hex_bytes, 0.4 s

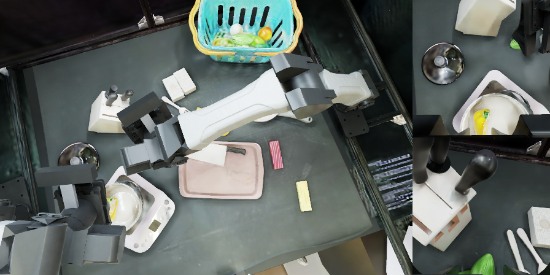R -144 694 184, -45 62 64, 82 1 57, 62. L -236 609 -23, -7 88 48, 100 3 9, 30. Camera 723, 0 97 22, 100 0 0

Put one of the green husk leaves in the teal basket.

7D080083D80080080028686E80473E80A7FB80797D
